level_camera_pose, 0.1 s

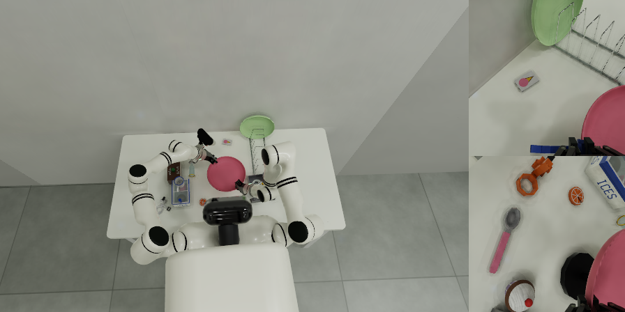R 3 1323 512, -36 84 40, -57 -54 62, 6. L -121 1291 662, 34 88 33, 66 2 -75, 12. Camera 1438, -1 89 46, 100 1 0
R501831378464584540443446562006 L470823415534588533566502425012

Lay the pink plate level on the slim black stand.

R501831378464584540443446562000 L470823415534588533566502425020
